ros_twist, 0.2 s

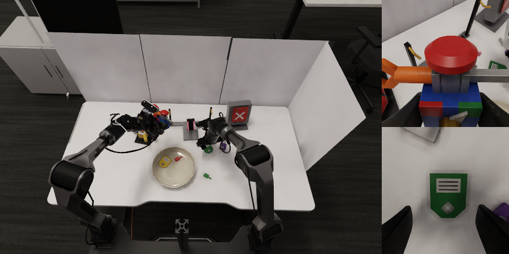R 398 -106 56, 13 10 -99, 50 -87 -2, 61. L 404 113 212, 52 -51 -69, -63 -77 10, 48. Camera -153 -35 1028, 55 2 -83, 5 -100 1

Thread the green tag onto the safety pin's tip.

right_twist: {linear: {x: 0.006, y: -0.003, z: -0.025}, angular: {x: 0.00, y: 0.00, z: 0.00}}
right_gripper: {position: 0.062}
left_twist: {linear: {x: -0.001, y: -0.004, z: 0.004}, angular: {x: 0.00, y: -0.01, z: -0.01}}
left_gripper: {position: 0.037}
